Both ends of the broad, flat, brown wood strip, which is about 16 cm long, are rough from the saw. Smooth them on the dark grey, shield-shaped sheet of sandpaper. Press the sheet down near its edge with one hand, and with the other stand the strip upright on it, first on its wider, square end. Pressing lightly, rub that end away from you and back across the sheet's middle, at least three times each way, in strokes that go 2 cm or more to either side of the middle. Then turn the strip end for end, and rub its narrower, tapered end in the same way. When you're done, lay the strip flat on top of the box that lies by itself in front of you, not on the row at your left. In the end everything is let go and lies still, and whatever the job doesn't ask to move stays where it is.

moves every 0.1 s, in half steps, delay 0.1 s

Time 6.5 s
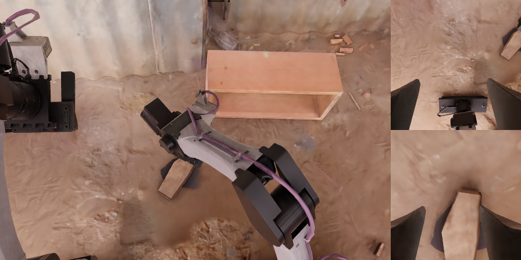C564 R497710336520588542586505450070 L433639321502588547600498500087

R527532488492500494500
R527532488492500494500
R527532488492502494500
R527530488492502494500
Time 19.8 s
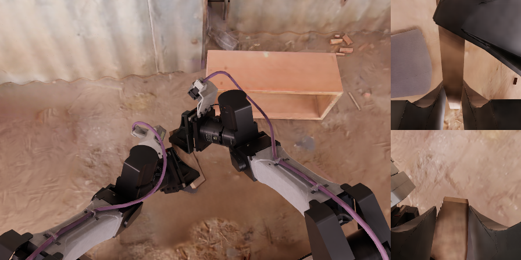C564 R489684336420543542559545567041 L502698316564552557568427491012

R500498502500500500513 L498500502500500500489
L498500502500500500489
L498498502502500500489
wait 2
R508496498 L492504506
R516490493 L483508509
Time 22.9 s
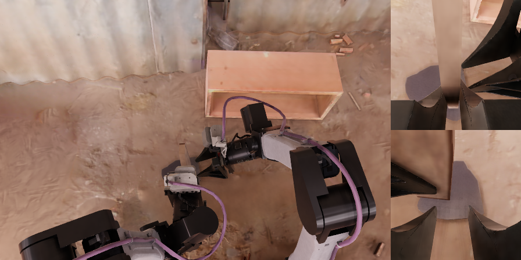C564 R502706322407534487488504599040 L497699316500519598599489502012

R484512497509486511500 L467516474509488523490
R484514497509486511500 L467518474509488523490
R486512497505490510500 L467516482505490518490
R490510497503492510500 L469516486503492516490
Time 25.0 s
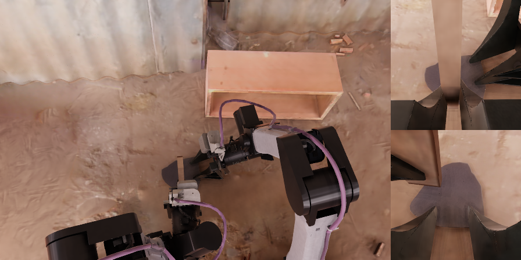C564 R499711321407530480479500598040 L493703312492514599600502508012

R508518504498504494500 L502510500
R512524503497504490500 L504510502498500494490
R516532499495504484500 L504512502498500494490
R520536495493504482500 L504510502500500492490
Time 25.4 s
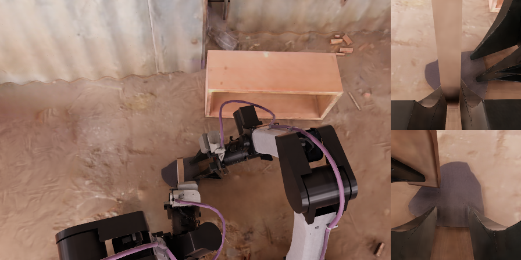C564 R499711322406529481479499598040 L492705312491514599600503508012

R522542493491504479500 L504508502500500492490
R526550494491504475500 L502508502
R528556494492504471500 L502508502
R531562492492504469500 L504510502
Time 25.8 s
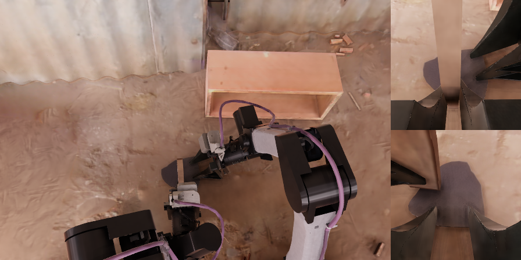C564 R499711322406529480479500598040 L492706312491514599600501509012

R531562490492504469500 L502508502
R535568490492506465500 L502508502
R539576488490506461500 L502510500
R543584485488506459500 L504512500
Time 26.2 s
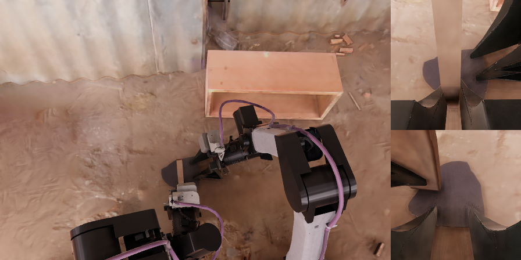C564 R499711322406529480479500598040 L492706312491513599600500509012

R545590483487506455500 L504514500
R545590483487506455500 L504514500
R545590485489506455500 L502514508
R545590485489506455500 L501514516496504500490
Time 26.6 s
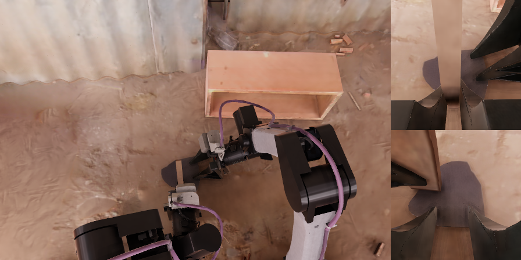C564 R499711322406529480479500598040 L492706312490511599599498511012

R545590485489506455500 L501514514494506502490
R545590483487506455500 L501514520494506504490
R545590483487506455500 L500514526494506504490
R545590485489506455500 L500514528494506504490
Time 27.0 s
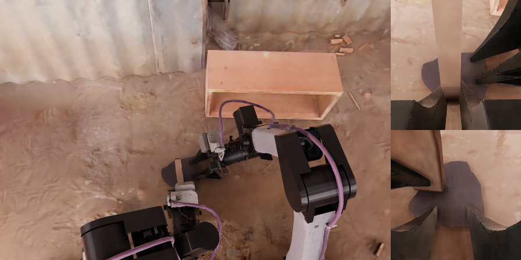C564 R499711322406529480479500598040 L492706315490511599599496511012

R545590485489506455500 L500514528494506506490
R545590485489506455500 L500514530494506506490
R545590483489506455500 L502514532494506506490
R545590483489506455500 L502514534494506506490
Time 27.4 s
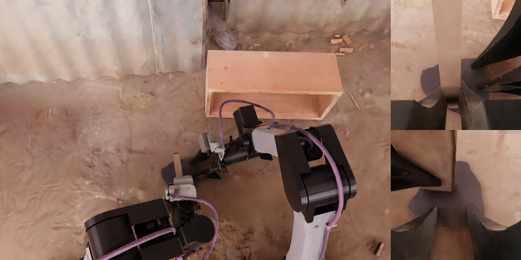C564 R499711322406529480479500598040 L491706318489512599599497511012

R545590483487506455500 L504514534494508506490
R545590483487506455500 L504514534494508504490
R545590483489506455500 L506514528494508504490
R545590485489506455500 L506514528494506504490
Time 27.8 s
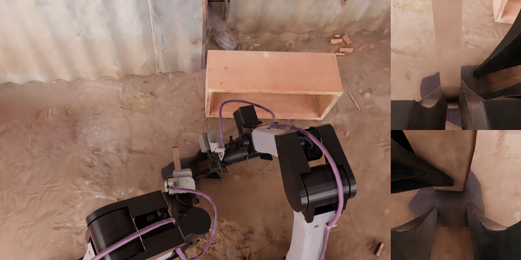C564 R499711322406529480479500598040 L491706321490512599599497511012

R545590483489506453500 L506514530496506504490
R545590483489506453500 L506512534496506504490
R547590483487506455500 L506514534496508504490
R547590483487506453500 L506512536494508504490
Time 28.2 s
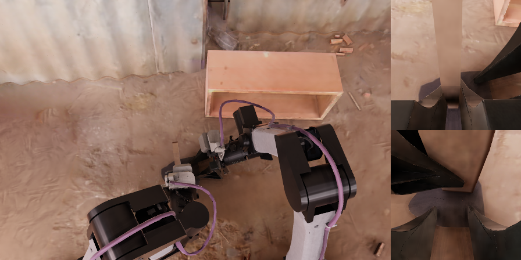C564 R499711322406529480479501598040 L490706325489512599599498511012

R545590485489506455500 L506512534494508502490
R545590485489506455500 L506512532496506502490
R545590485489506455500 L506512532496506502490
R545590483489506453500 L506512530496506502490
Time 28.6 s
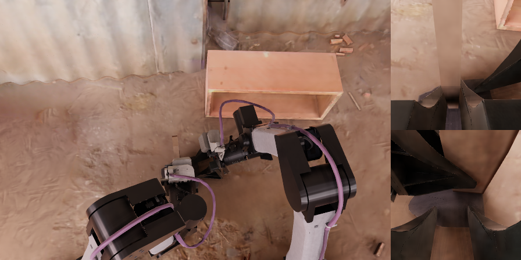C564 R499711322406529480479501598040 L490706328489512599599498511012

R545590483489506453500 L506512530496506502490
R547590483489506453500 L506512528496506502490
R547590483489506453500 L507512522496506502490
R545590483489506453500 L507512518496506502490
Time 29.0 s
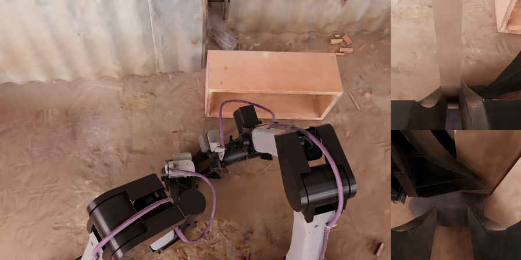C564 R499711322406529480479501598040 L490706330489512599599499511012

R545590483489506453500 L507512514496506500490
R547590483489506453500 L507512514496506500490
R547590483489506453500 L507512514496506500490
R545590483489506453500 L507512514496506500490
R545590483489506453500 L507512514496506500490
R547590483489506453500 L507512512496506500490
R547590483489506453500 L508512504496506500490
R545590483491506455500 L510512497496506500490
R545590485493506455500 L510514495496506500490
R545590483491506455500 L509514488496504500490
R547590483491506455500 L509514481496504500490
R547592483491506455500 L510514475496506500490
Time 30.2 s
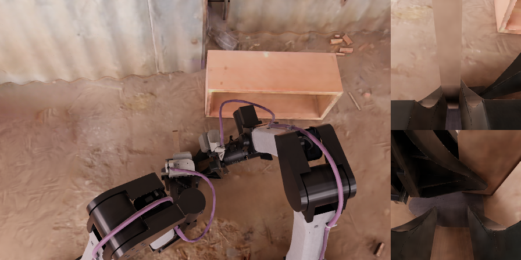C564 R499711322406529480479501598040 L490706330489512599599499512012

R545592483491506455500 L510516471494506500490
R545590483491506455500 L510514469494506500490
R547590483491506455500 L512510469496508498490
R547590483491506455500 L512510467496508498490
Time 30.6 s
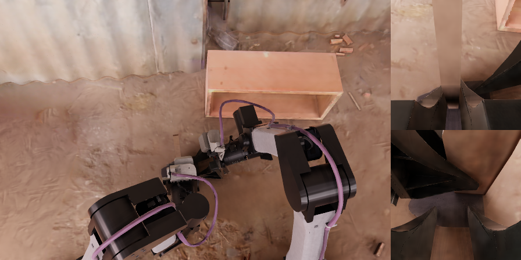C564 R499711322406529480479501598040 L491706327488512599599499513012

R545592483491506455500 L510514467494508500490
R545590483491506455500 L510512467494508498490
R547590483491506455500 L510510467496508498490
R547592483491506455500 L510512467496508498490
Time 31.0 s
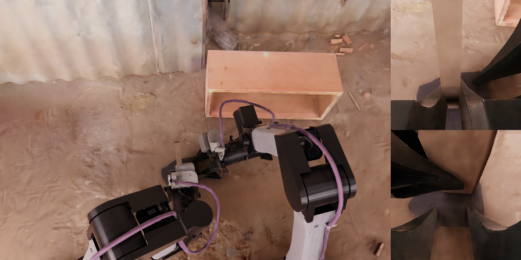C564 R499711322406529480479501598040 L491706323488512599599499513012

R545592483491506455500 L509512477496508498490
R545590483491506455500 L509512477496508498490
R547590483491506455500 L510512473494510498490
R547590483491506455500 L510512469494510500490
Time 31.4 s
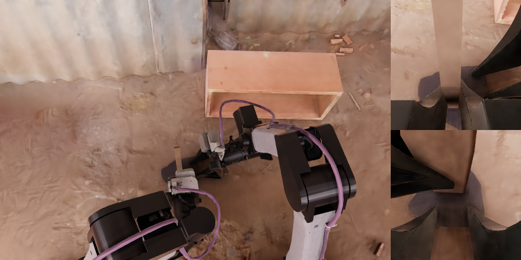C564 R499711322406528480479501598040 L492706320487511599599498513012

R545592483491506455500 L510512467494510498490
R545592483491506455500 L510512469496508498490
R547590483491506455500 L510510469496508496490
R545590483491506453500 L510512469494508496490
